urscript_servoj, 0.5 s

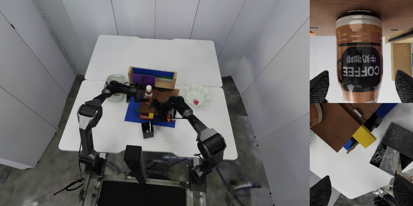R joints 34 96 -79 26 58 73, 284 -19 222, 10 50 -86, -74 -54 -40, 71. L joints -11 117 -88 -75 65 -69, 424 41 209, 12 -91 -39, 99 13 2, 79. Camera -158 -44 1065, 52 3 -85, 9 -100 3
servoj([0.5889, 1.6749, -1.3826, 0.4560, 1.0162, 1.2793]) # right
rq_move(71) # right
servoj([-0.1927, 2.0431, -1.5320, -1.3093, 1.1323, -1.2072]) # left
rq_move(49) # left

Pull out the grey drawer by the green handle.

servoj([0.8355, 1.8449, -1.6914, -0.2206, 1.0420, 1.2646]) # right
rq_move(1) # right
servoj([-0.0881, 1.9502, -1.5122, -0.9627, 1.2004, -1.2507]) # left
rq_move(115) # left
